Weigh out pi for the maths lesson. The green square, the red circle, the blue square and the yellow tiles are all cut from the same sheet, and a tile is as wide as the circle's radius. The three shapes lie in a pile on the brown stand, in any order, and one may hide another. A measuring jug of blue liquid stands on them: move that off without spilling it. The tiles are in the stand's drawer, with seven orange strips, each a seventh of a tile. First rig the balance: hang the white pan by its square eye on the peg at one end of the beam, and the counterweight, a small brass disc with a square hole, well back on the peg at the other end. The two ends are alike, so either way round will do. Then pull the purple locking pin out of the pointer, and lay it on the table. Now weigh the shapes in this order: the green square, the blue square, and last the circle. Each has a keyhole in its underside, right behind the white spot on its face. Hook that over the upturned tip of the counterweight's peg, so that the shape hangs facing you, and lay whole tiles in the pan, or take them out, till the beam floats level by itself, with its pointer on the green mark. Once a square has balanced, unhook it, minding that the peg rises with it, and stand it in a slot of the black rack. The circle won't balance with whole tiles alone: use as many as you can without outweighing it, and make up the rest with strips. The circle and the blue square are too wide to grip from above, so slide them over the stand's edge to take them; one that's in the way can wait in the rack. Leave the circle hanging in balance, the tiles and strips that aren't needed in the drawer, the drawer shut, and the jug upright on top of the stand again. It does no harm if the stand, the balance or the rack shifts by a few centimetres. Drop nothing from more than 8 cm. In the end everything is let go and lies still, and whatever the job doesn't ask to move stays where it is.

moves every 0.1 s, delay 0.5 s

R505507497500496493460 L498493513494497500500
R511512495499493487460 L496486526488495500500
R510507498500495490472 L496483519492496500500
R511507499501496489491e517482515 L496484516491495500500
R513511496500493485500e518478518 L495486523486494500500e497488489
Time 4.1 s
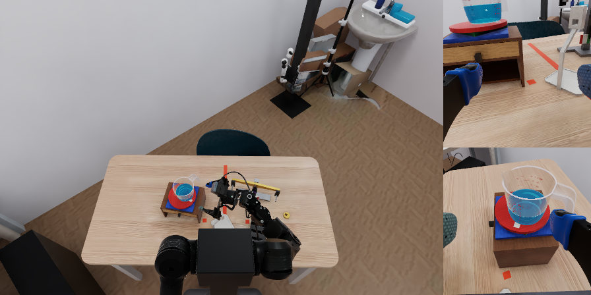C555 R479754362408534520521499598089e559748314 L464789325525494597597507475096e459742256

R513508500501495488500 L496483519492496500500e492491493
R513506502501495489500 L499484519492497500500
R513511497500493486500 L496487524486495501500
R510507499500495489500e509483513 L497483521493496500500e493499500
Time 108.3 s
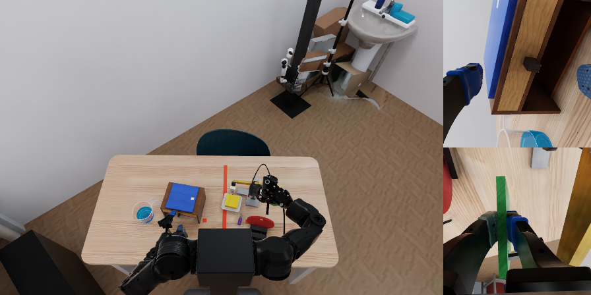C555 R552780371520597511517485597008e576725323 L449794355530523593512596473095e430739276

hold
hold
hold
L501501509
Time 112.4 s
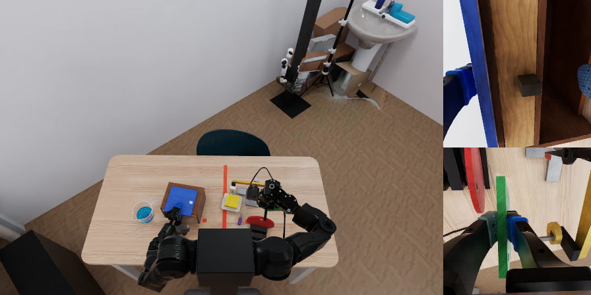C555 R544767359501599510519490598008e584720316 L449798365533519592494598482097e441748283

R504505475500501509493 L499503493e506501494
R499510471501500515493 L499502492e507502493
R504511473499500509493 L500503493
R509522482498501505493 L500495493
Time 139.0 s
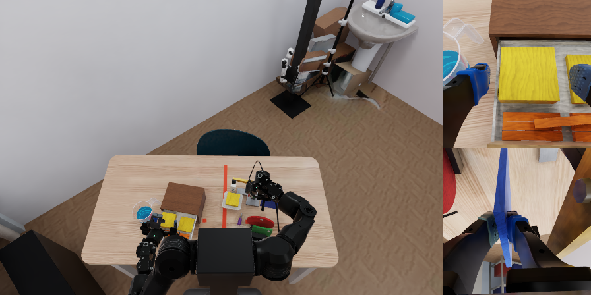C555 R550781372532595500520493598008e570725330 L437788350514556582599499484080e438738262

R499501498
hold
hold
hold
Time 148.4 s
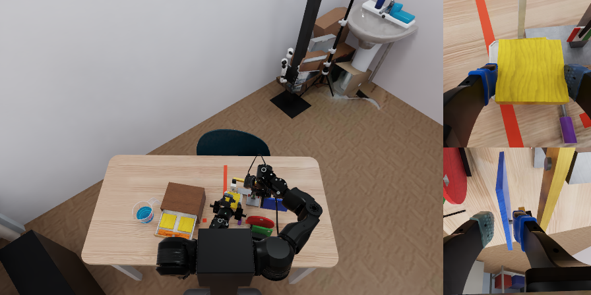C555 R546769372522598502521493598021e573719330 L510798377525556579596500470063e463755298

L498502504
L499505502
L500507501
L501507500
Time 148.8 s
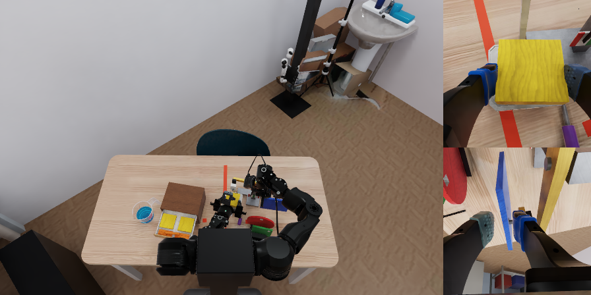C555 R546769372522598502521493598021e573719330 L511798380526556579595498470063e463755301

L503503500e498499506
L503501500e497499505
hold
L498500502
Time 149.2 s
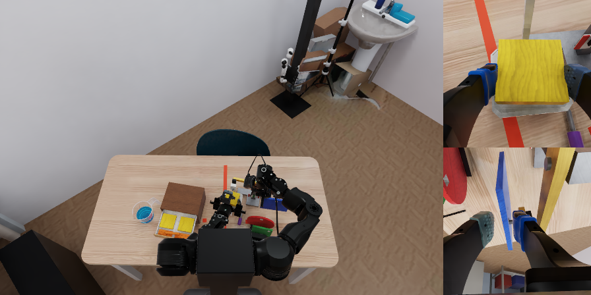C555 R546769372522598502521493598021e573719330 L509800381524556579596500471063e463754303

hold
hold
hold
hold
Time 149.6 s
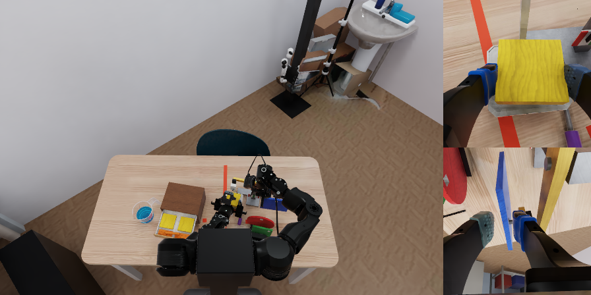C555 R546769372522598502521493598021e573719330 L511800381526556579595498470063e463754304

hold
hold
hold
hold
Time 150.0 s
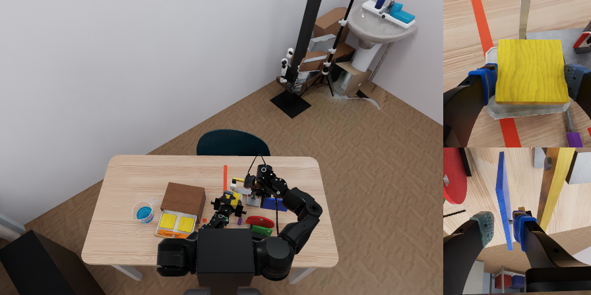C555 R546769372522598502521493598021e573719330 L511800381526556579595498470063e463754305

hold
hold
hold
hold
hold
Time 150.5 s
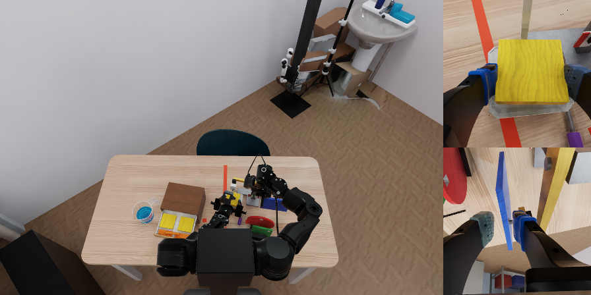C555 R546769372522598502521493598021e573719330 L511800381526556579595499470063e463754305

hold
L500500500500500500520
L500500500500500500520
L500500499499500500515
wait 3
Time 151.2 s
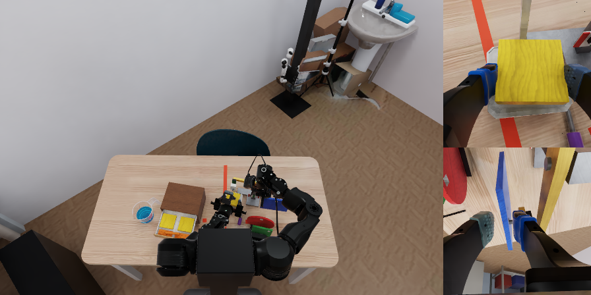C555 R546769372522598502521493598021e573719330 L511800381526556579595499470074e463754305

hold
L497494491
L494488483
L491488472
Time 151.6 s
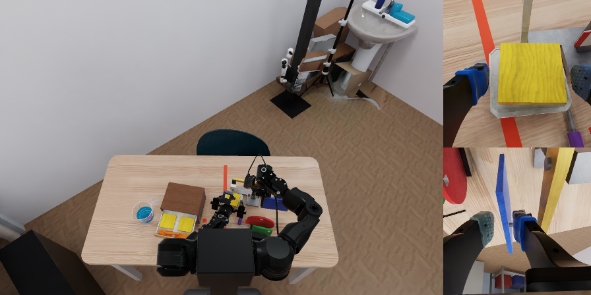C555 R546769372522598502521493598021e573719330 L510800381525556579595499470082e462754304

L488493464
L488494463
L478487478
L468479493
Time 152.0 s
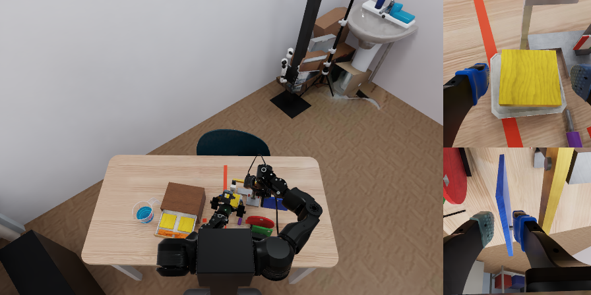C555 R546769372522598502521493598021e573719330 L510796380525555580596498471082e460754302

L460473504e472490488
L459471506e473489489
L474485501
L490497498
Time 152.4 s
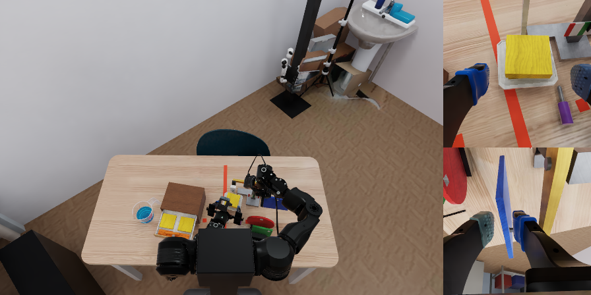C555 R546769372522598502521493598021e573719330 L505791368526556579595498470082e451753294

L500504496
L501503497
L501502498
L501502498
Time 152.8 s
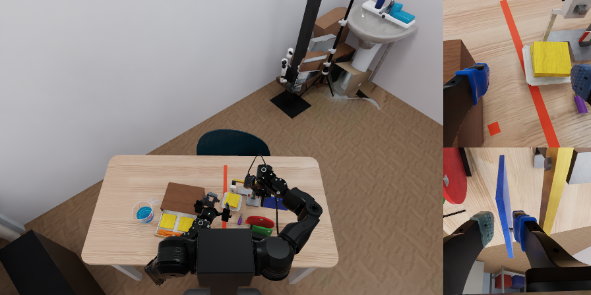C555 R546769372522598502521493598021e573719330 L491780371525555580596499471082e443750291

L501502498
hold
hold
hold
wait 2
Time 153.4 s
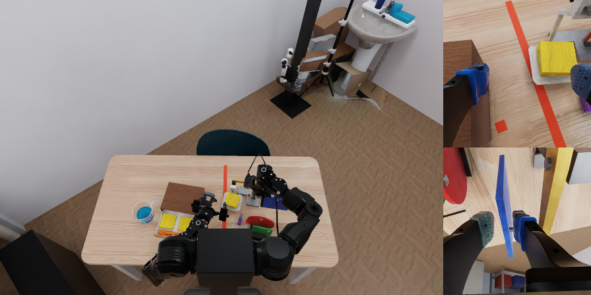C555 R546769372522598502521493598021e573719330 L491781370525556579596499471082e442750290

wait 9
R502507499500499499500
R503513498499498497500
R502511497498499497500
R502512496498499497500
R502511498499499497500
R503512497498500497500
R501509498
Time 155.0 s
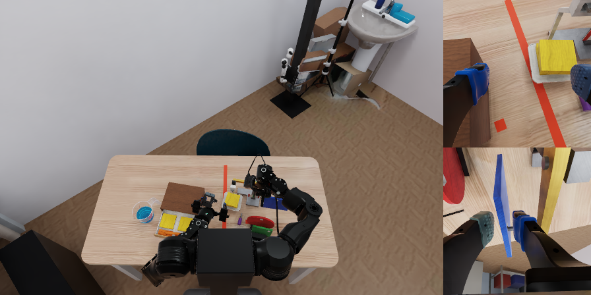C555 R547770373524597503520492598021e573719330 L491781370525556579596499471082e442750290

R500508499
R501508499499499499500
R502509498498499498500
R502510497498500498500
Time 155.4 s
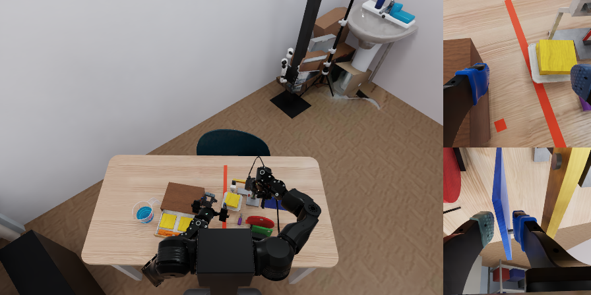C555 R549773372529596502520493598021e572720330 L491781370525556579596499471082e442750290

R500508498
R499505498499499499479
R498503499499499500479
R499503499500500500490
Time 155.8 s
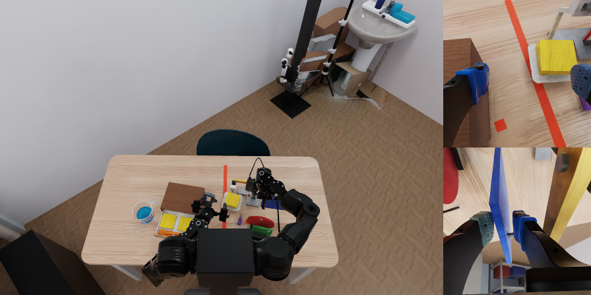C555 R550775372530595501520493598021e572721330 L491781370525556579596499471082e442750290

R499502499500500500492
R499501499500499500492
R500501499500499500493
hold
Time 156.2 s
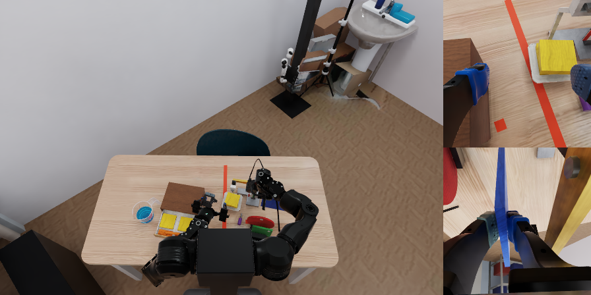C555 R551777372531595500520494598008e571722331 L491781370525556579596499471082e442750290

hold
hold
hold
hold
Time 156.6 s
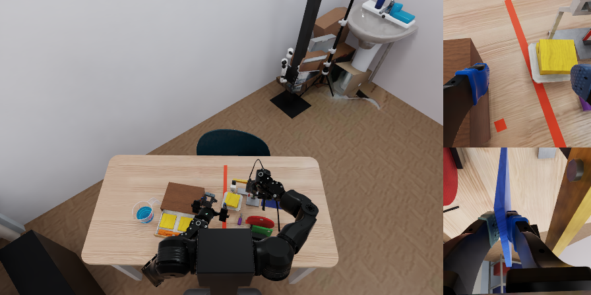C555 R551777372531595500519493598008e571722331 L491781370525556579596499471082e442750290

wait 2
R500495500
R501491501
R501487501500501501493
R503485503501501501493
R503489503
R503494503
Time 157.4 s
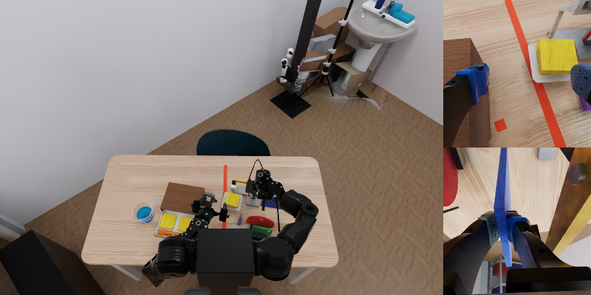C555 R550777372531595501518493598008e571722331 L491781370525556579596499471082e442750290

R502497502
R502497501
R502497502
R502497502
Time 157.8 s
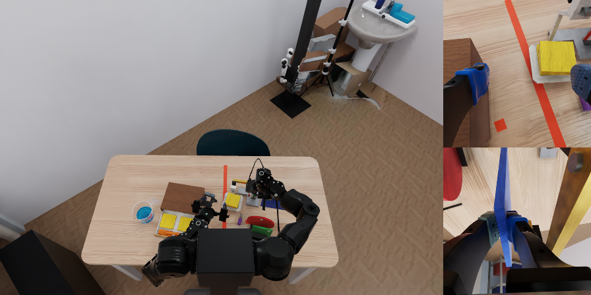C555 R550774371530595500519495598008e572721330 L491781370525556579596499471082e442750290

R501498502
R501498501
hold
hold
